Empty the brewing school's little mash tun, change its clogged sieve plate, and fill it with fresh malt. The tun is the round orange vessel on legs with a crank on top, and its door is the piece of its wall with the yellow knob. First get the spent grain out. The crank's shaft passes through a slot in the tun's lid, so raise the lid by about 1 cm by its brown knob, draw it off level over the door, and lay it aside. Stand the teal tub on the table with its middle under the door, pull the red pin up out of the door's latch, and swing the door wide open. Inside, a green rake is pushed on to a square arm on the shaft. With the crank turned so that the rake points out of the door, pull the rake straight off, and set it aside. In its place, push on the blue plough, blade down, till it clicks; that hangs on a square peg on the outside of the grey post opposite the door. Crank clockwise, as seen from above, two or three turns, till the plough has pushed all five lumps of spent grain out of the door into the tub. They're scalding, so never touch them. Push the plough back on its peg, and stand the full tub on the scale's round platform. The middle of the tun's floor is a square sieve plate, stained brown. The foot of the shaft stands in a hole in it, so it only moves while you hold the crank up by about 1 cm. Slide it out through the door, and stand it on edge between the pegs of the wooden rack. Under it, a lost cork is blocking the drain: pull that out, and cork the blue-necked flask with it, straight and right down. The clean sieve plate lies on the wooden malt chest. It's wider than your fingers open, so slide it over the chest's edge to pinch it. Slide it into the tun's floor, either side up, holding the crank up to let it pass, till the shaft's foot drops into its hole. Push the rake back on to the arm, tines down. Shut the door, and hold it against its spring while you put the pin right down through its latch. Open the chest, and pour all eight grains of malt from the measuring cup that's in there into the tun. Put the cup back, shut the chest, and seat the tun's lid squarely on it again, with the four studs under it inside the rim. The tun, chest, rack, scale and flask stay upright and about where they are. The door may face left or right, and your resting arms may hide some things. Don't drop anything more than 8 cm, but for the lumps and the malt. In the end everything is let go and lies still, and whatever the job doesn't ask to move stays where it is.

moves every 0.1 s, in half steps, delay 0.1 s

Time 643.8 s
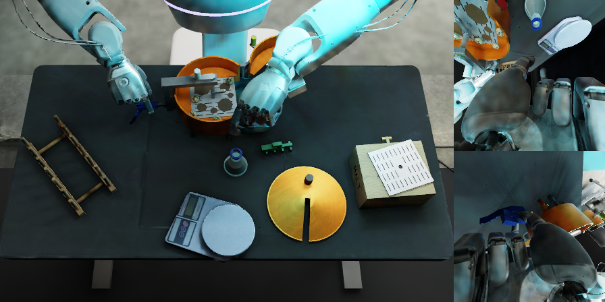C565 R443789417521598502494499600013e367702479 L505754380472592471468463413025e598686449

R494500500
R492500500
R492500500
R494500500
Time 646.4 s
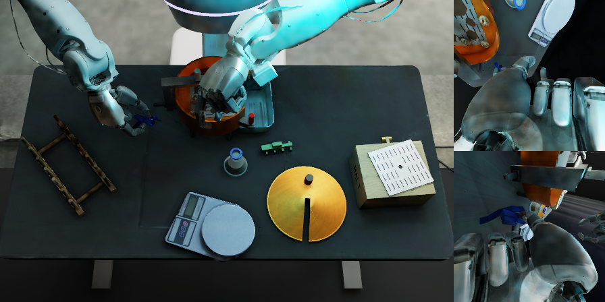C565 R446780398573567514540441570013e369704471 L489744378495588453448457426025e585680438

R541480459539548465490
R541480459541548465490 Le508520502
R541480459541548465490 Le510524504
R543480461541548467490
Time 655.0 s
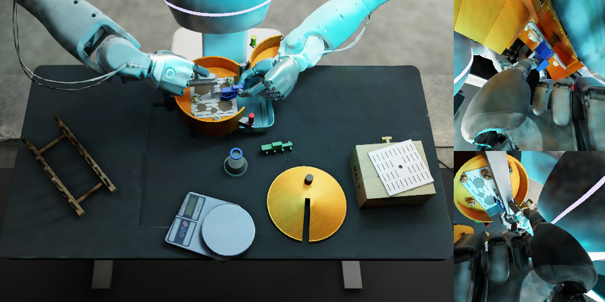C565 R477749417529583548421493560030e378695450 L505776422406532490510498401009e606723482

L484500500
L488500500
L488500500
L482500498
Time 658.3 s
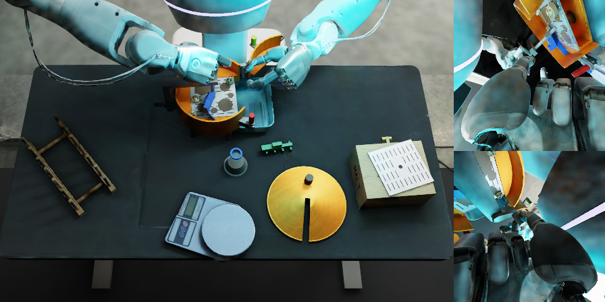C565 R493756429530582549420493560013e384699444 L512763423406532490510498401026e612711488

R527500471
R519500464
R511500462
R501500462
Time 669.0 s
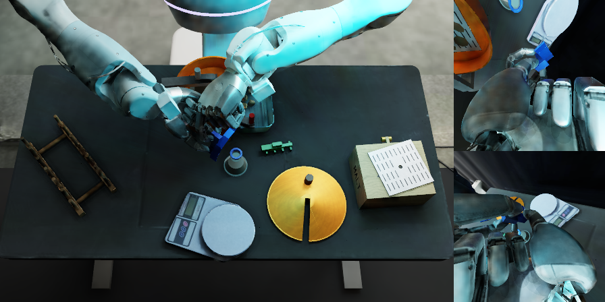C565 R490758371571523434446458427013e391702438 L488753374495588453448458426010e586712442

R500498500500498500490
R500498500500500500490
R500500500500500500490
hold
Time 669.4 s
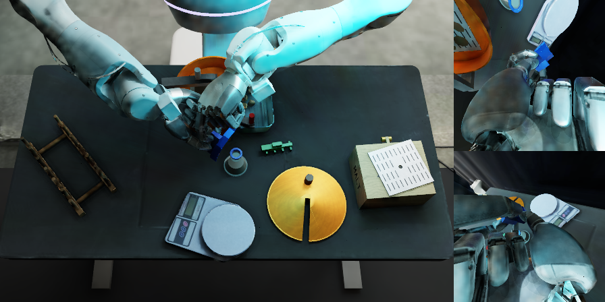C565 R490758371572523434447458427013e391700437 L488753373495588453448458426010e586712442

R500500502 L502500500500500500521
L502500500500502500521
L502484510500502498513
L500468520
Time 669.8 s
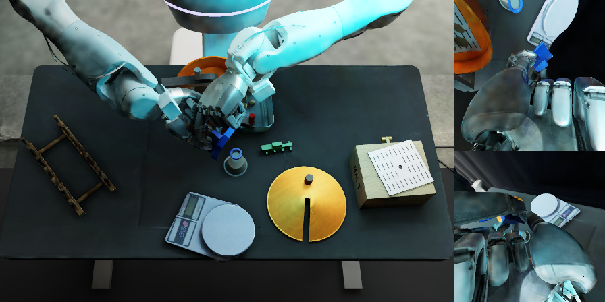C565 R490758371572523435447458427013e391699437 L489752374496588453447458426025e587712443

R474504501486494506490 L502460522
R450508505474486513490e476478519 L502458522
R424512508458478521490e461474533 L527474533512494514500
R404512512445472525490 L553494545523490527500
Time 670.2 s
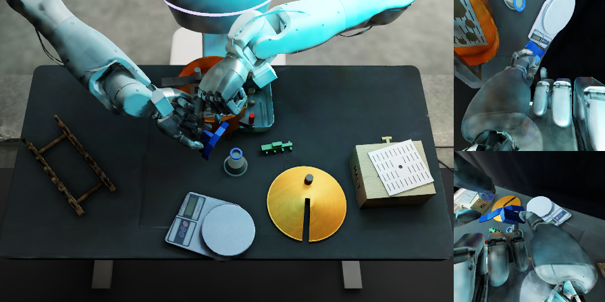C565 R480759373577517439460438432013e386697442 L491744380492590456451458424025e592710448

R396514514443472525490 L579520558537486537500
R394512514441470527490 L593536568547482545500
R394512514443468527490 L587564556549478547500
R394510516443468527490 L579588544547478549500
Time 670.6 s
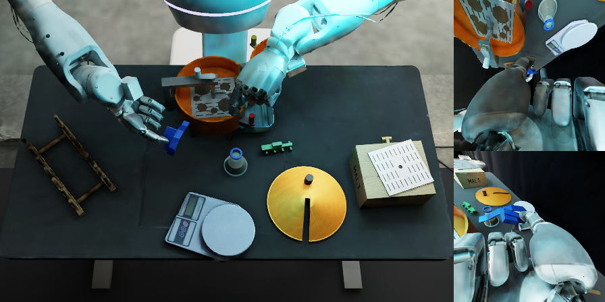C565 R457763376588510453490408462013e376694455 L508752393466593484473474407025e605709465

R394510516443468527490 L569606538545478549500
R394512516443468527490 L559616533543478547500
R394512516443466529490 L541616529539480545500
R394510516443466529490 L527616525535480543500
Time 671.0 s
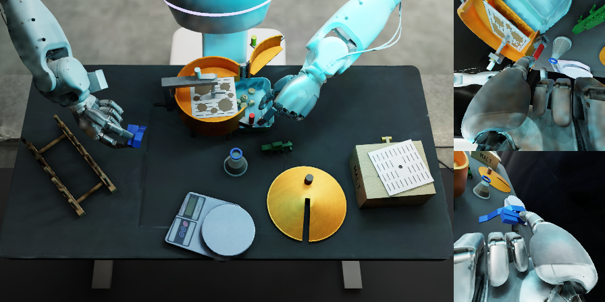C565 R433766380595514473516402506013e370694467 L521776399435576504495501400025e609712476

R433514527449462531490 L510588520523486531500
R475518539457458537490 L498560516514492520500
R501520544463456541490 L496528508506496510500
R517524548465456541490 L498506502
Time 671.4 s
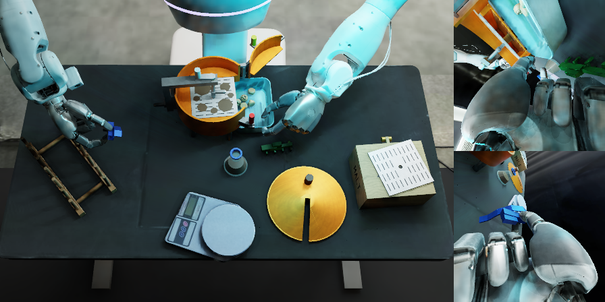C565 R424771388593536497533418547013e367695474 L523790402423563507501513401025e607718476

R521524548463456541490
R521524548465456543490
R521524548465456543490
R519524548465454541490
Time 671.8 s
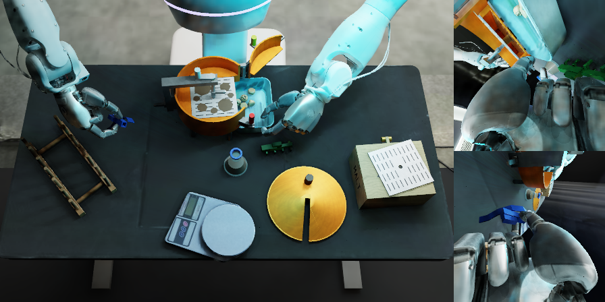C565 R428777399573567513534448578013e366695479 L523790402423563507501513401025e607718476

R521524548465454541490
R523524551465454541490
R521526550465456541490
R521528548465456541490
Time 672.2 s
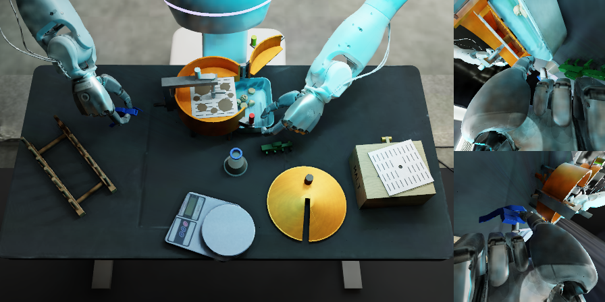C565 R432783410542590512514481597013e366696482 L523790402423563507501513401025e607718476

R521524540471462535490
R519520534477470528490
R524520521488484514490
R528522507
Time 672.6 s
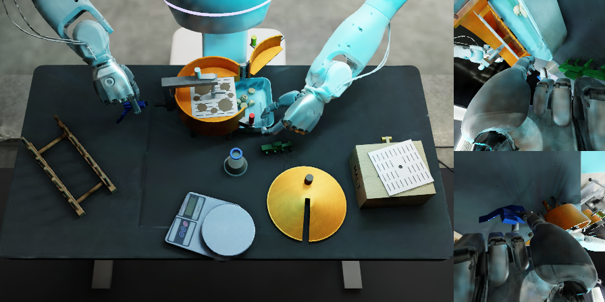C565 R436788416520598502494499600013e366697482 L523790402423563507501513401025e607718476

R516512502
R504502502
hold
hold
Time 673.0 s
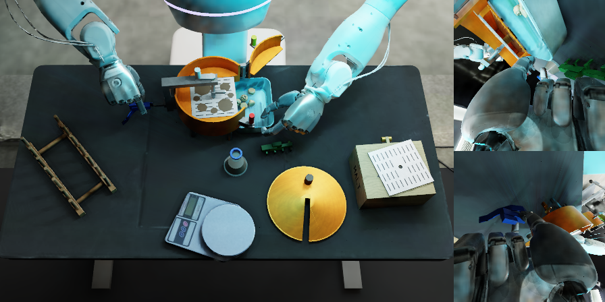C565 R438789416520598502494499600013e366696478 L523790402423563507501513401025e607718476

R504500500
R506498500504500502490
R508498500506500502490
R506498500
R504498500
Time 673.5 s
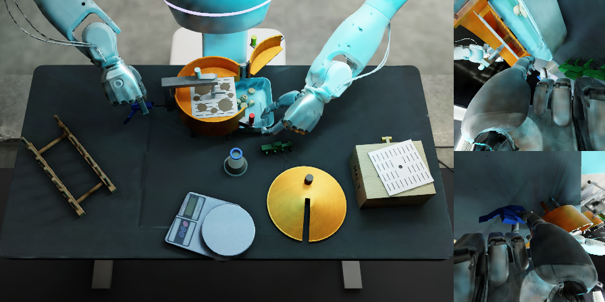C565 R440789417520598505494496600013e367696476 L523790402423563507501513401025e607718476

R506500500
R508500500
R508500500
R506500500
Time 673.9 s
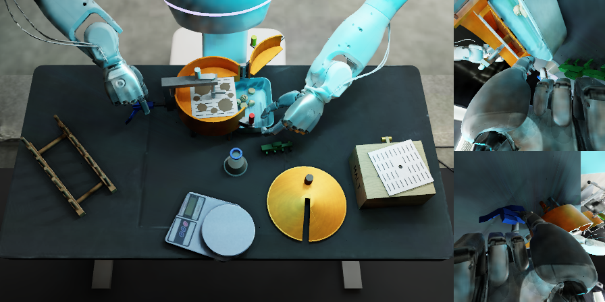C565 R441789417519598505494496600013e367696475 L523790402423563507501513401025e607718476

R506498500
R508498500
R508500500
R508500500
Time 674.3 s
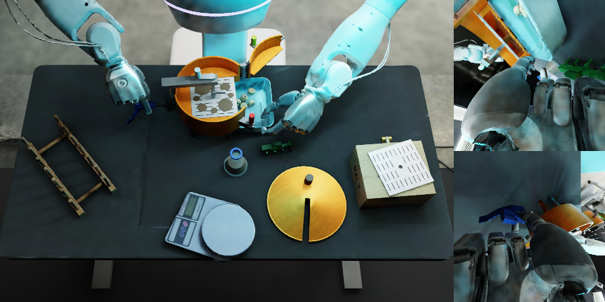C565 R442789417520598505494496600013e367696473 L523790402423563507501513401025e607718476

R508500502
R508500502
R506500500
R506500500
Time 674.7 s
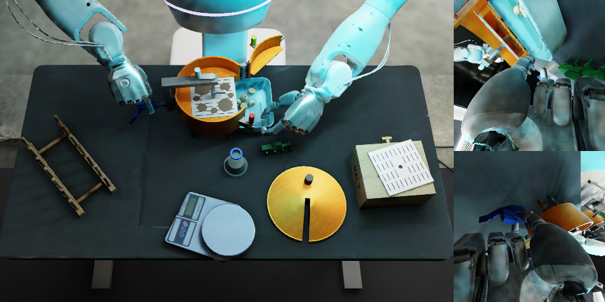C565 R444789417520598505494496600013e368696472 L523790402423563507501513401025e607718476

R506500502
R508500502
R508500500
R508500500
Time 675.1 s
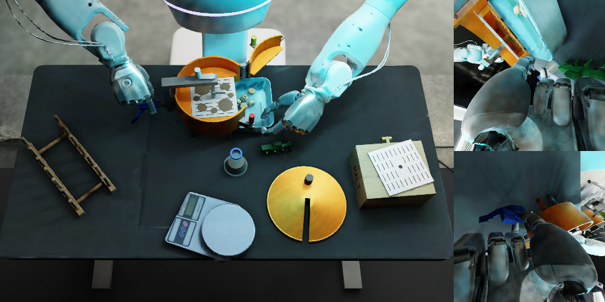C565 R445789417520598505494496600013e368696470 L523790402423563507501513401025e607718476

R506500502
R506500502
R508500500
R508500500
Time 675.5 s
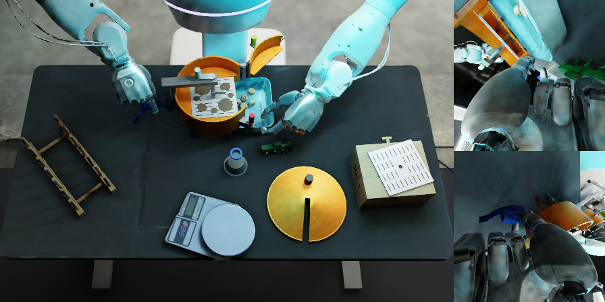C565 R447789417520598505494496600013e369696469 L523790402423563507501513401025e607718476

R508500502
R508500502
R506500500
hold
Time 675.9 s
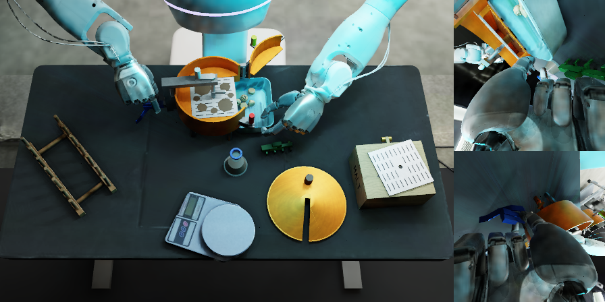C565 R448789417519598505494496600013e369696468 L523790402423563507501513401025e606719476

hold
R500500500
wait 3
L498516500
L498534500502500502500
L498538502
